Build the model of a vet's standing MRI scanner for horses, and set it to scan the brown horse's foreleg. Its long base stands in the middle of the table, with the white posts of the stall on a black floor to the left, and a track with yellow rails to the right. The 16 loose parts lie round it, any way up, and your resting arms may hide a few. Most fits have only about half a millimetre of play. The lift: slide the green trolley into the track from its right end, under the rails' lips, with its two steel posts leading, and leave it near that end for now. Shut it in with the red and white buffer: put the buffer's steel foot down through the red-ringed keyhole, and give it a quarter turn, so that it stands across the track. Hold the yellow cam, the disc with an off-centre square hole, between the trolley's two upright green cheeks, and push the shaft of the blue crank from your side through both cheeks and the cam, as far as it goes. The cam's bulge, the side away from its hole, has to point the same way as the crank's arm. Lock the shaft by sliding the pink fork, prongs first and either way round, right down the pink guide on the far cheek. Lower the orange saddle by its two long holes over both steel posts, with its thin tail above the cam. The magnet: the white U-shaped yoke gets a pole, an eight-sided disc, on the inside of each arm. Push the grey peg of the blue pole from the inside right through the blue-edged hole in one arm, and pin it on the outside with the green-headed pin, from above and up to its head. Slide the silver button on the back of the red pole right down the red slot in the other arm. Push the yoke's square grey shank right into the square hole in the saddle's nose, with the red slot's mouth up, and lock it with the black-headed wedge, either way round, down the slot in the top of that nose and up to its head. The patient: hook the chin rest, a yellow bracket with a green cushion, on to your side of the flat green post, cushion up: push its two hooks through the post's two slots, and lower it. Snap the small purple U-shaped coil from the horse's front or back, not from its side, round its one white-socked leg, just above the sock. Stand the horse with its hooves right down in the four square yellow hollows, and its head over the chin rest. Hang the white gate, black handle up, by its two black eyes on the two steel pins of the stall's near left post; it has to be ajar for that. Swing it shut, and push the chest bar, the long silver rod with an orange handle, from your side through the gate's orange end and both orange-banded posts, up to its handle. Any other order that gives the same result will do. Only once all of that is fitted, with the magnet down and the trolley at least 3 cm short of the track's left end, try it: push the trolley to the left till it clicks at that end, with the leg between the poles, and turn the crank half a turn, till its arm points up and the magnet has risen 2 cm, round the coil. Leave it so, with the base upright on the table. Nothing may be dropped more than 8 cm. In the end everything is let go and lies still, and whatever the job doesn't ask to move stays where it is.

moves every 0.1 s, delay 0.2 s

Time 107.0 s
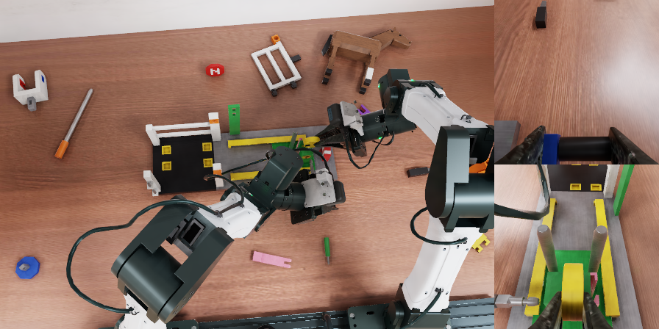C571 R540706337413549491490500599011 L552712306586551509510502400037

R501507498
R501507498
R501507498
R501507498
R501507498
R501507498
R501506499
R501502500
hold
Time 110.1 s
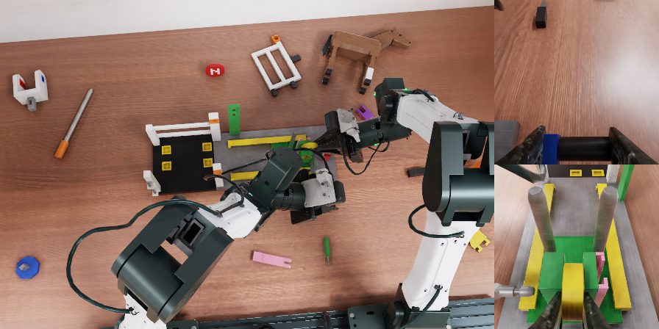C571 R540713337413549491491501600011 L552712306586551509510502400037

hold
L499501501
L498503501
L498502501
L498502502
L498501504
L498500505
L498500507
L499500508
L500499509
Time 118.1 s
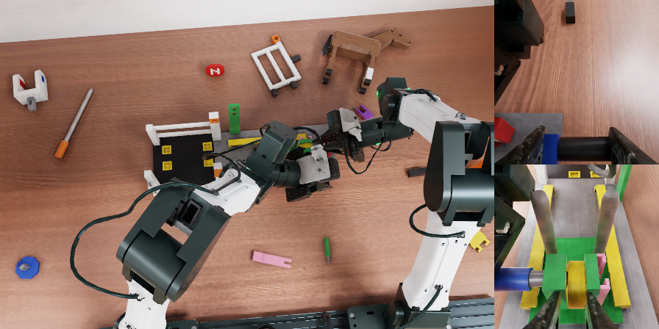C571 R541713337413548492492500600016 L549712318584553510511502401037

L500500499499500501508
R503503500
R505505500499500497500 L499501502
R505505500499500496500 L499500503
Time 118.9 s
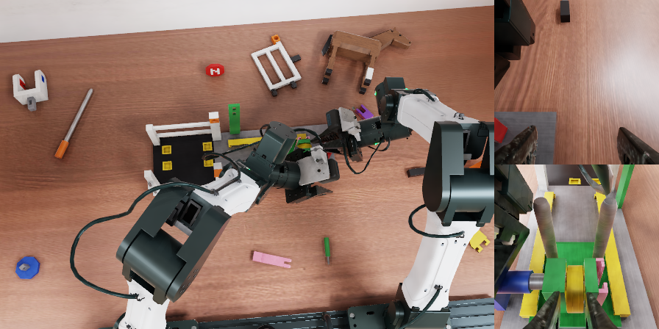C571 R540712337412547492491500600015 L549713316584553508509500400048

R503501501 L500498502
R502500501 L501498502
L501498501
L501498501
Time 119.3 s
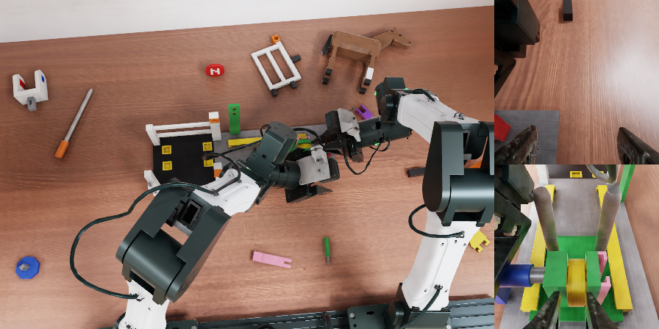C571 R540713337413549492491500600015 L549713317584554509510501401048

hold
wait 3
R510493502 L493491498
R520487503 L486483496
R530483507504501501500 L489479494504500502500
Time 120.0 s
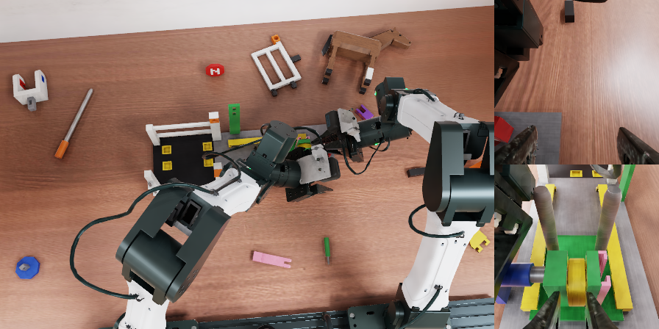C571 R540712336413549490490503600015 L549712317584554509511500401048

R533483509506501500500 L493484490508499506500
R534482506505504499525 L494496490509496510460
R534479504505508497525 L495505489510495512460
R533475502504510497512 L495509490509494513475
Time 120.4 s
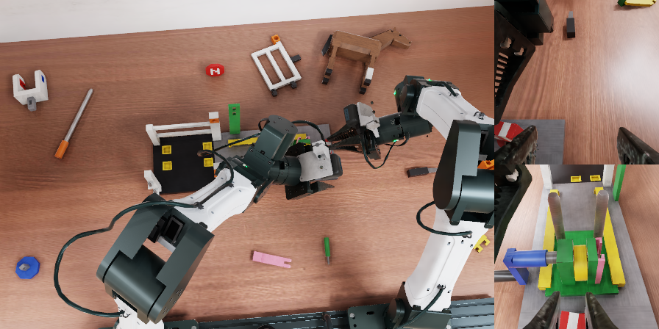C571 R550706337412548493494504600028 L548701316583555514512508401025

R533466497503512496500 L492510492510493514494
R532464493501514497500 L491509493511492514500
R531468490499515497500 L490508494511492513500
R531470487497516498500 L489510496511492513500
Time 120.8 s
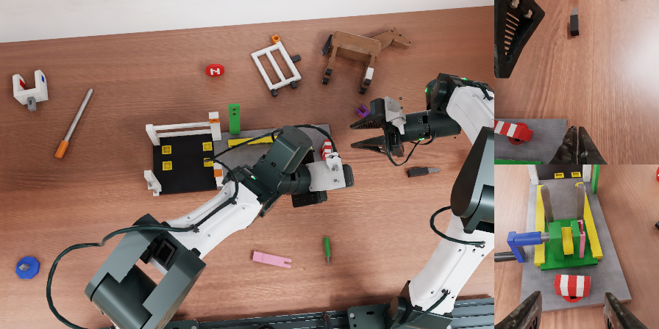C571 R561700339413550505505499600039 L550699313577560523514519403000

R531471485497516498500 L487512497511491513500
R528473484497515498500 L486514497511492513500
R527473482497516498500 L486515499511491514500
R527473479497517499500 L486516501512491514500
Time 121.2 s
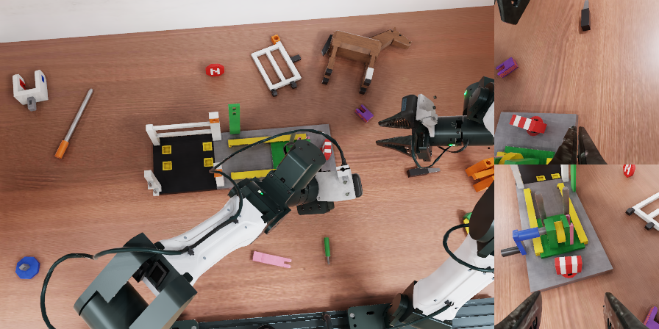C571 R572690336417552520522499598039 L550696311570563535518532407000

R523477481497516499500 L487518501511491513500
R523477479497517499500 L486521503512491514500
R523478476496518499500 L487522506514490514500
R519481479497515499500 L487521506512492512500
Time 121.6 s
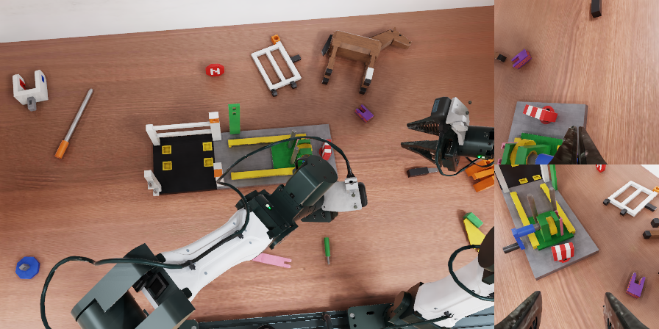C571 R581682331422553533539499592039 L549697311561564546520544413000

R518481476497516500500 L486529507512491514500
R518482472496518500500 L486536508513490516500
R515486477496515500500 L487538505510491515500
R513485476497517500500 L484546505510490517500
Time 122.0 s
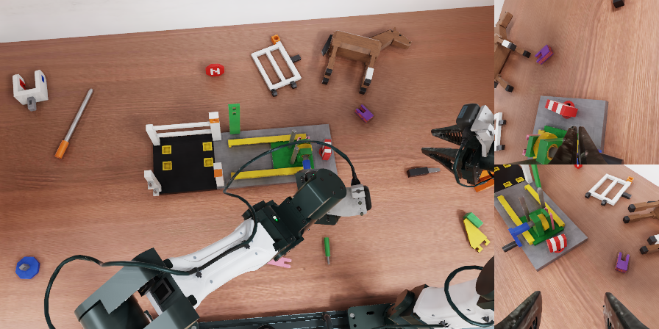C571 R589676325430555546554499584039 L549695313553559560523558422000

R513487472497519501500 L483547507512489518500
R515485467497523501500 L481551505514488520500
R514484466497523501500 L477553503514487521500
R510488466497523502500 L474549502514487521500
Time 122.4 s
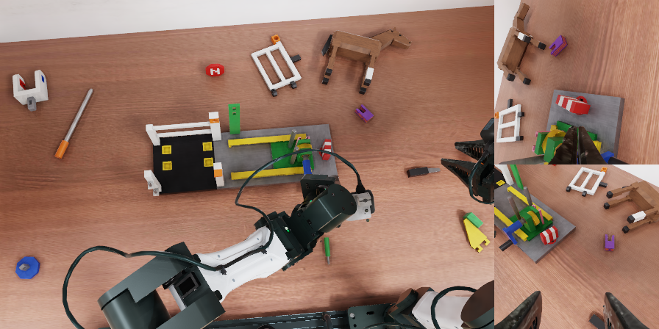C571 R596670317441556558570498572039 L550701315543554572523571433000

R509491467497524502500 L472544501513487520500
R506494468497524502500 L474536500508490517500
R504496471497523503500 L477529499504493513500
R501500480497516504500 L481523499502495510500
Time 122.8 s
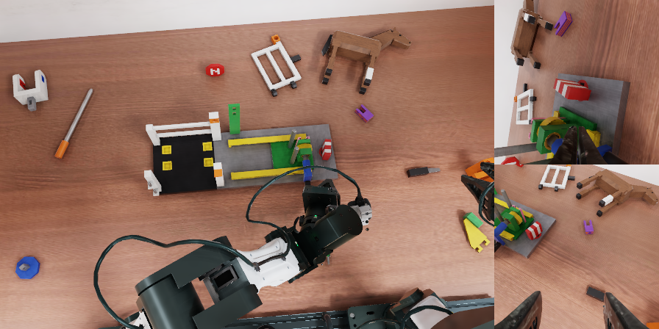C571 R601665307459557571586497552039 L548709316530547583519582446000

R500502482497515504500 L484523498500497508500
R500503483498515504500 L485524497499497508500
R499503482498515503500 L486525496499498508500
R498502487499511503500 L489521497499499506500
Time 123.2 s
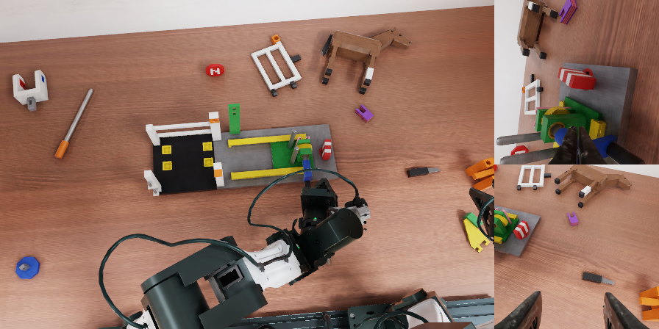C571 R603664300473557577594498535039 L546710316524545586518585450000

R498504489498509503500 L493512498499499504500
R498505490499509503500 L498504499
R499505490499510502500 L499500500
R498505489499510503500
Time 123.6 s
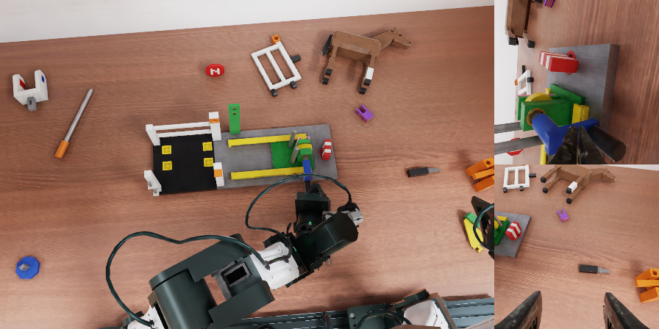C571 R603663295482557580597498523039 L542715315521548585514585449000

R499505489499510503500
R499505492499508503500
R498504495499505503500
R498504497499503503500
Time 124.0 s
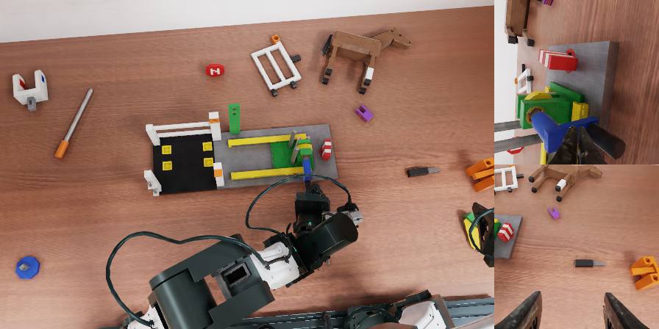C571 R603663292489557581599498514039 L542715315520548585513585449000

R498505498499502503500
R498504498499502502500
R498504498499502502500 L502499501
R499503498 L502499500
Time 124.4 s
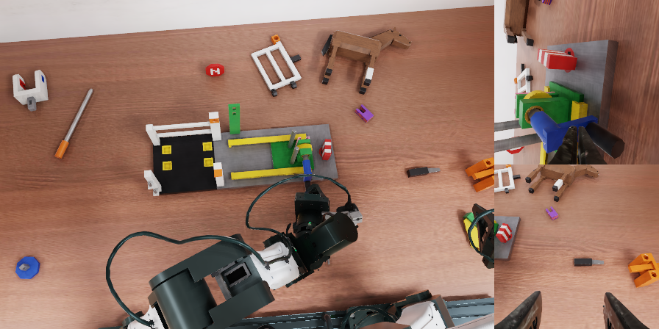C571 R603663292491557582599499512039 L542716315520548585513585449000

R499502499 L502499500
L501499501
L501499501
L501499500
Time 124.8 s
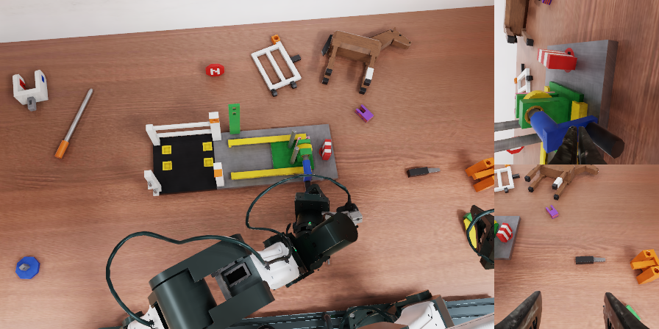C571 R603664291491558581599500511039 L542716315520548585513585449000

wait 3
L499498507
L497498514501499498500
L498498513
L498498511
L498498508501500501500
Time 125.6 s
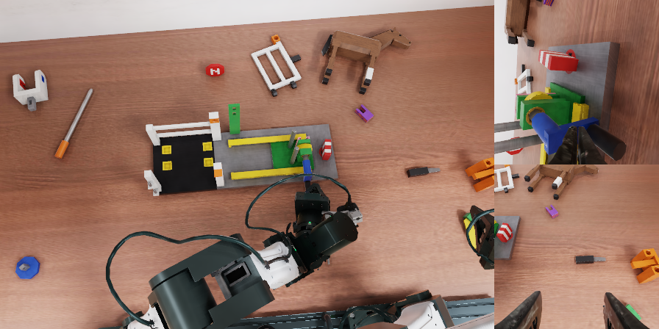C571 R603664291491558581599501510039 L542715316520548586514585449000

L499498510
L499497514
L499498516
L499499515
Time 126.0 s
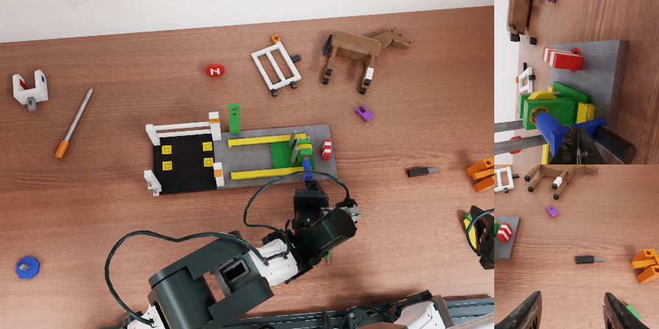C571 R603664291491558581599501510039 L541715318519547586515585450000

L500500511
L499499510
L499499510
L500499509
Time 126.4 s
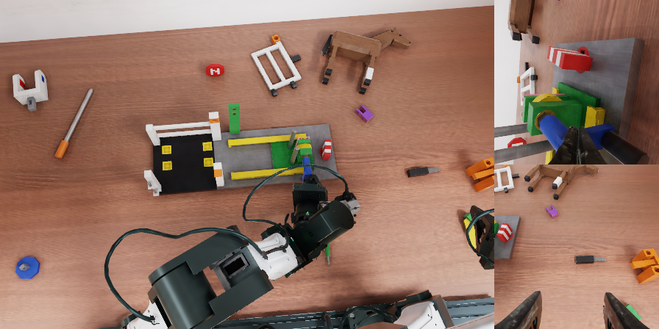C571 R603664291491558581599501510039 L541715320519547586515585450000

L500499508
L500499506
L500499506
L500500505
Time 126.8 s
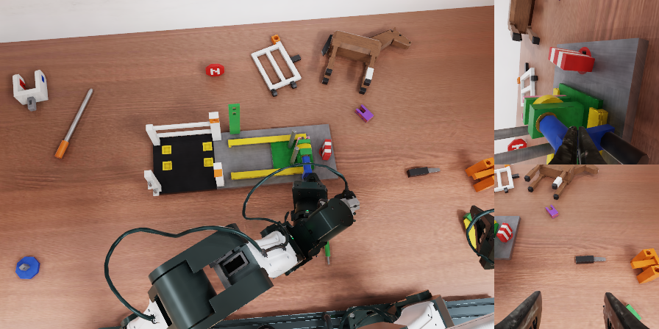C571 R603664291491558581599501510039 L541715321520547586515585450000

L501501504
L501502502500502501500
L502502500
hold
hold
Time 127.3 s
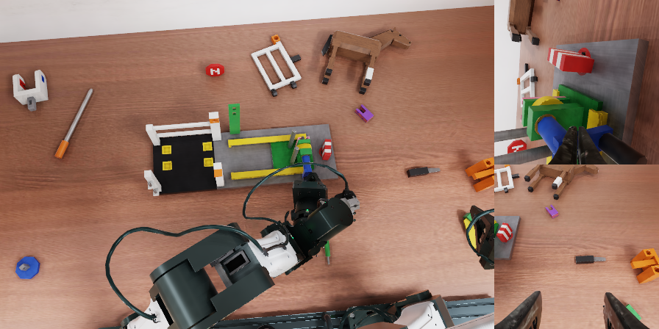C571 R603664291491558581599501510039 L541715321520547586515585450000

hold
hold
hold
hold
hold
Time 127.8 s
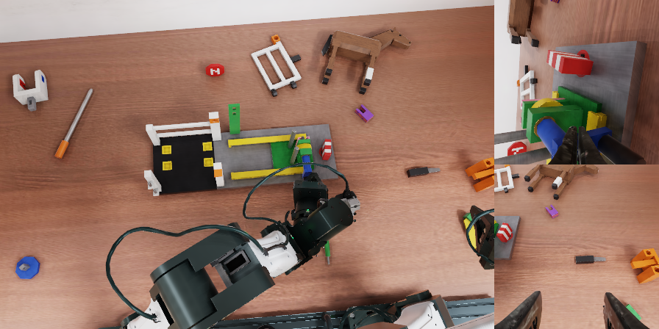C571 R603664291491558581599501510039 L542715321521547586514585450000

hold
L497498503
L495497505500499499500
L494496506501498499500
L494494506502497499500
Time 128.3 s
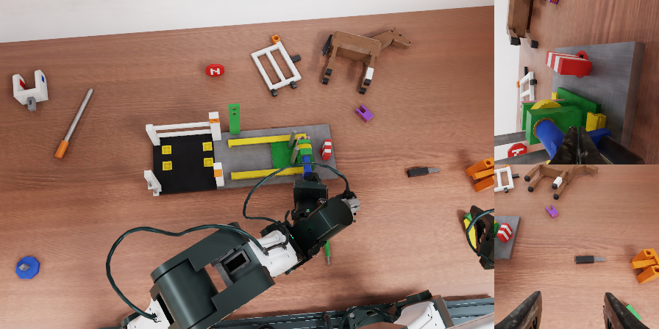C571 R603664291491558581599501510039 L542715322521548585513585449000

L494495506502497499500
L493495505501497499500
L493496505501497500500
L493496505501497500500
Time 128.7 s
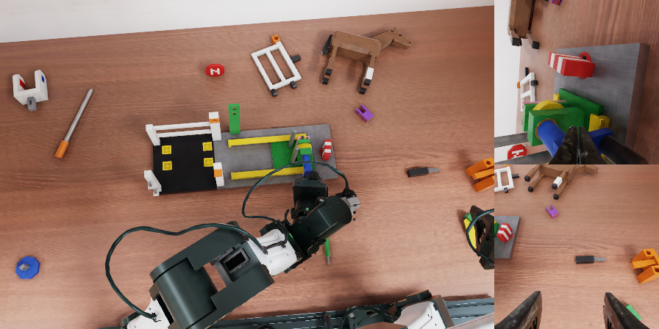C571 R603664291491558581599501510039 L542715322522547586514585450000

L494497503
L495499501500498501500
L496500499500499501500
L497502498499500501500
L497502498
L497502498
L497501498
L497501498
L497501498
L498500499
L498500499
L498500499
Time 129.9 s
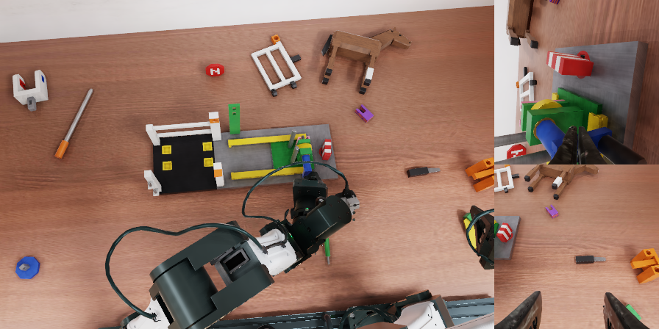C571 R603664291491558581599501510039 L542715322522548585514585449000

L498499499
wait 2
L501497499
L501497499
L501497500
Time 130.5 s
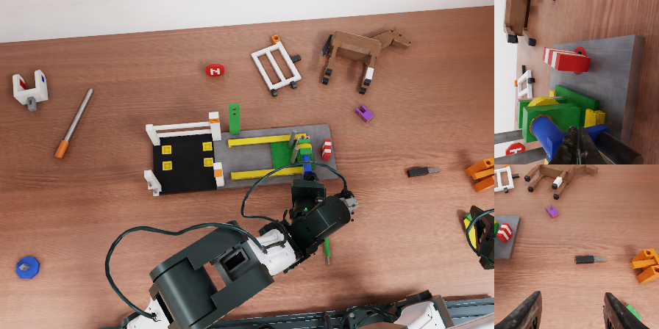C571 R603664291491558581599501510039 L541716322521548585513585449000

R493505505495495504506 L503494485500501498500
R486509511491490508506 L505491471499503498500
R489507509492492507500 L504492475
R489508509490492507500 L496483487498498495500
R485507511488490505500 L482477500496494494500
R483506512487489505500 L475470507494492491540
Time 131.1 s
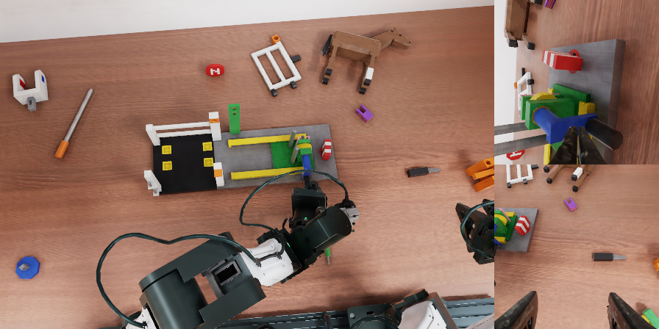C571 R598668294479562576598508520045 L541714316523550584512584447000

R487504510487492503500 L473468512494491488540
R489504510488493502500 L472472514493491487522
R495501507492496500500 L484485507495495491500
R494501507492496500500 L483487506494495491500
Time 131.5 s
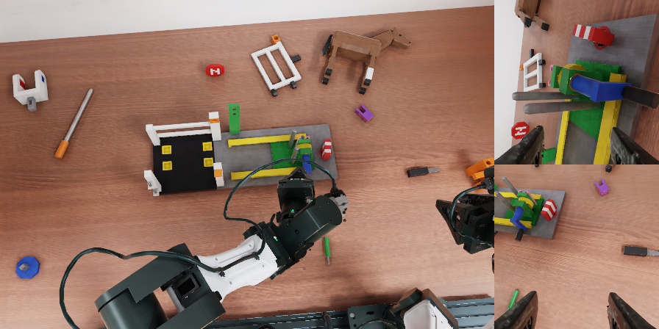C571 R591672297464570562593520532045 L532704318519553583522580444040

R491501508491494499500 L478489504493495492500
R487503509490492500500 L470482508492492490500
R493500507493496499500 L482485506495495491500
R492500506492496498500 L482487505495495492500
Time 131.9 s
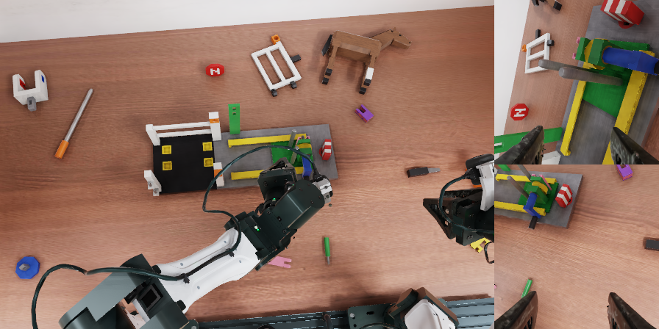C571 R586675298457575551589526537045 L523698320517557581532574441040

R489501507491494497500 L477490504494495493500
R486504508489492498500 L469486506493493491500
R492502506492495498500 L481488505496495492500
R491501506493495497500 L480491502495495493500
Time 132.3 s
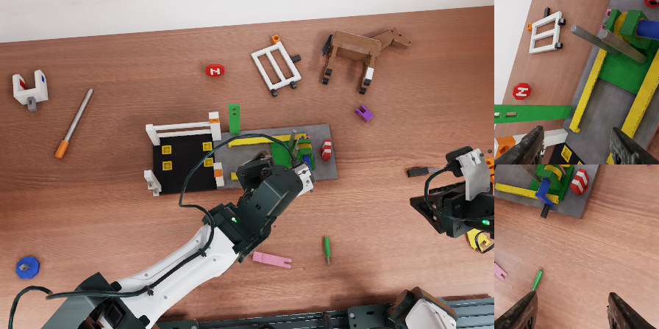C571 R581677299453580539586530542045 L513693322514560579541568440040

R488501507492494495500 L475494500493495494500
R484504507490492495500 L466489502493493492500
R491502506493496496500 L480490503496495493500
R491502505493496495500 L481492500496495493500
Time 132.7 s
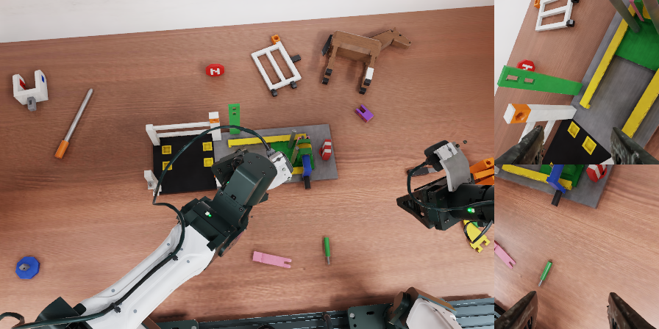C571 R576680300452584526582533546045 L502689322511564576550562440040

R487502506493494494500 L476494498494495493500
R483505506491491494500 L467490498494492492500
R490502506494495495500 L480491500497495493500
R490502505495495493500 L482492498496496493500
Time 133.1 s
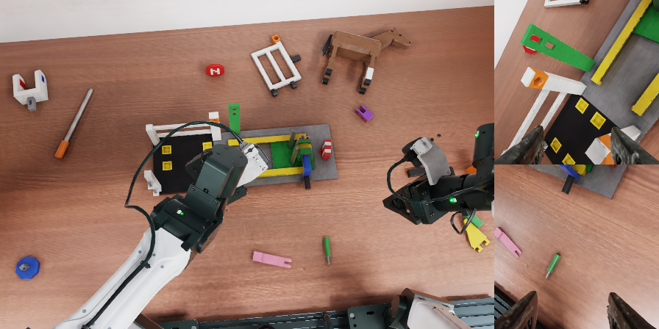C571 R570683300453587514579535550045 L491687321508568573558556441040

R486502505495493492500 L477493494494495492500
R481505505493491491500 L468489493494492491500
R489503506495495493500 L483488497498495492500
R489503505496496492500 L484489496498496492500
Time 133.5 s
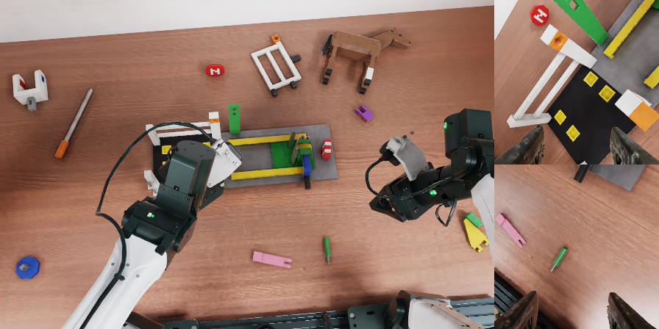C571 R565686300457590502576535555045 L479685318505572569566549444040

R485503505496494491500 L479490492496495492500
R480505504494491490500 L470489489495493491500
R488503505497495492500 L483488495498497493500
R488503504498495491500 L485488495499497492500
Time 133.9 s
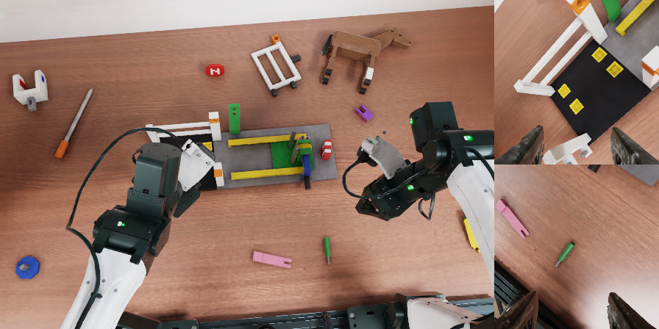C571 R559689299464593492573534559045 L469684313503576565574542448040

R484503503498494490500 L481490491497497491500
R479505503497491489500 L473488487497495490500
R487503505498495492500 L485487494499499493500
R487503504499495491500 L487487494500500492500
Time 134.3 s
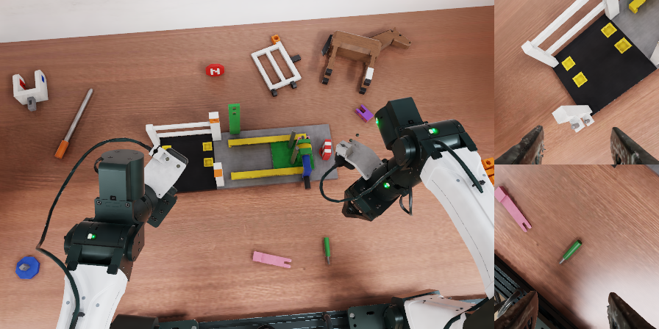C571 R553691297472595484570531564045 L459684308503579561583532454040

R483503502499493490500 L482488490500500490500
R477505501499490488500 L475488484499498489500
R475507500499490487500 L475485485502499487500
R474508499500489486500 L476483486506500486500
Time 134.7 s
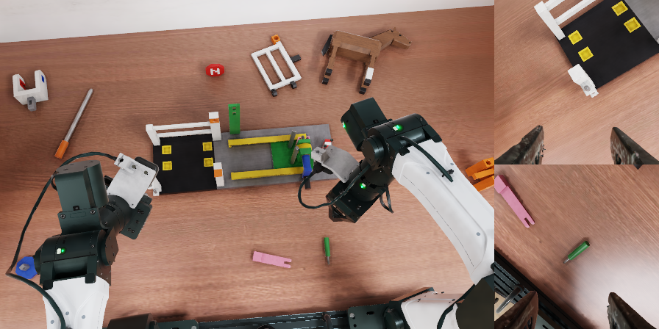C571 R547694296482596478566528569045 L450684301505582557590522461040

R477507500501491488500 L481483490508502487500
R474508498502489487500 L482479492513503487500
R470509497503487485500 L478476493516502487500
R476507499503490488500 L485477499515503491500
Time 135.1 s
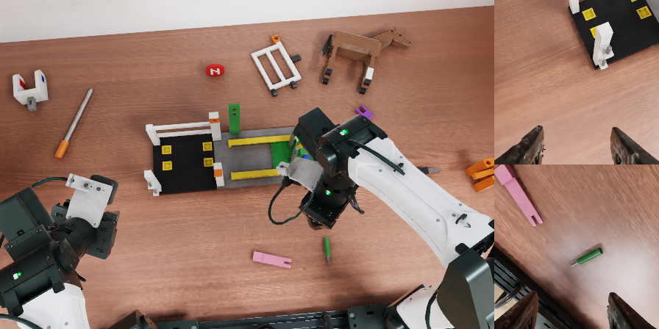C571 R538697293498596473559523577045 L439683292510581557596507473040

R475509499504490488500 L486475501518503494500
R472509498505489488500 L483473498520501494500
R473509498505490490500 L484475500518501496500
R473511496504490490500 L483473501519500499500
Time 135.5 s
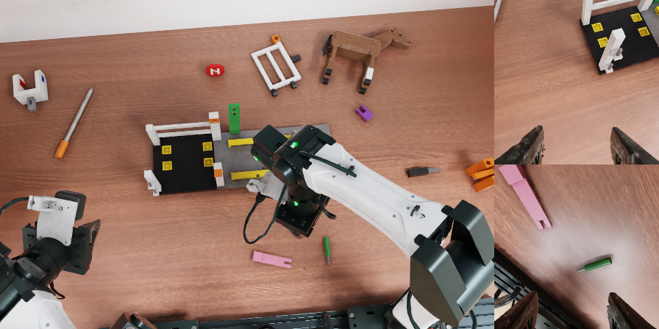C571 R529701289513596474550516585045 L433679287514573567598498481040

R471512496505488489500 L481471499520498500500
R471512497505488490500 L482473499518498500500
R472514495504489490500 L483474499518499502500
R475513496505490491500 L483475499517498503500
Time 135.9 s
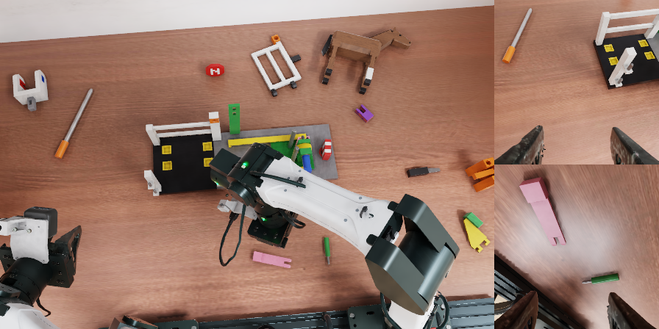C571 R520706285527594478539511592045 L427674283510562578599496490040

R475513495505490493500 L483476499515498504500
R479511495504491494500 L486478500513499504500
R482509497504493495500 L490482502510501503500
R485508499504494496500 L493485504508502503500
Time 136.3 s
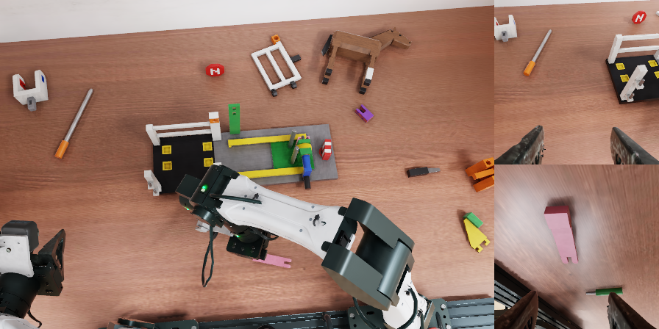C571 R513710281537591482529507596045 L422670281504552585600499496040

R488507499504494496500 L494488504506502502500
R489505499504495496500 L495489504505502502500
R489505500504495497500 L495490504504502502500
R489506500504496497500 L495490504504502501500
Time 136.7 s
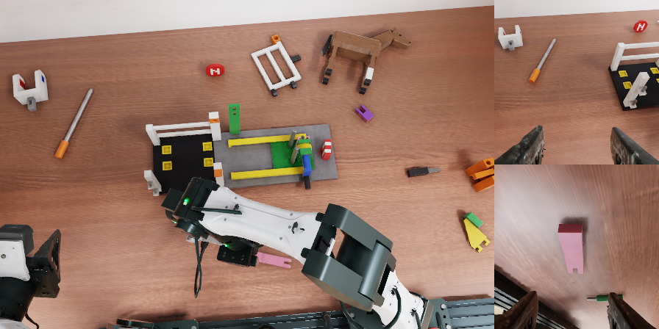C571 R509713279542590485523505597045 L421668280503548588600500497040

R490506499504496497500 L496492503503501501500
R491505500503496497500 L497495502
R493503501503497498500 L499497501
R494502503503498499500
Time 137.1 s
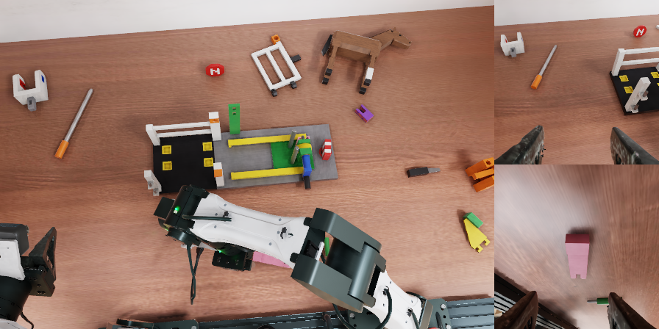C571 R507714277544589488520503598045 L420666281503546589600501496040

R495501503503498499500
R495501503503498499500
R495501503503498500500
R496501502
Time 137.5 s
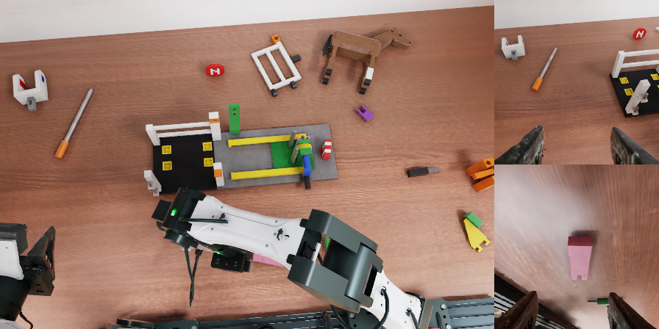C571 R507715277545588488519503598045 L420666281503545589600501495040

R497501502
R498501501
hold
hold
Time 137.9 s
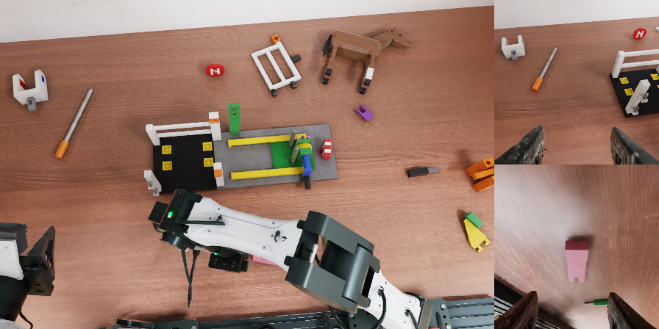C571 R506715278545589491518501598045 L420666281503545589600501495040

hold
R503508500
R506515501
R511520500
R515519498
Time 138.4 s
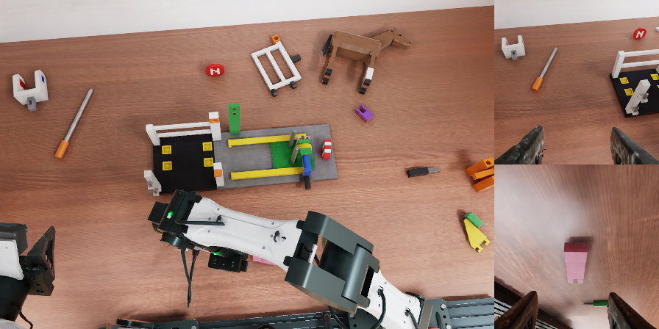C571 R505716278544589492518500598045 L420666281503545589600501495040

R513513499
R513511499
R512512500
R512510500
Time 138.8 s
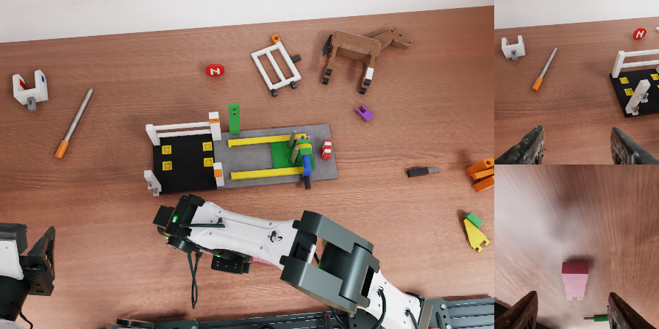C571 R506721278544589492518500598045 L420666281503545589600501495040

R512509500
R512510500
R512508500
R511508500
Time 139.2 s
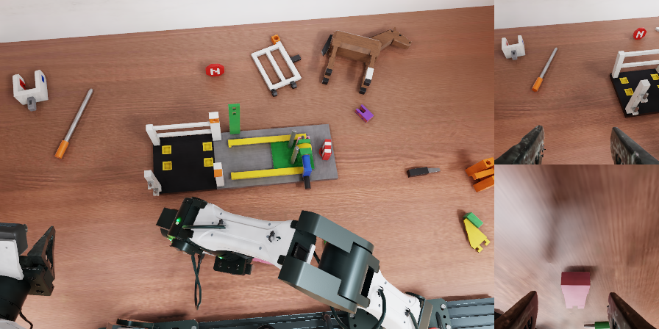C571 R508724277544589492518500598045 L420666281503545589600501495040

R511508500
R511507500
R510505500
R509503500499500499489
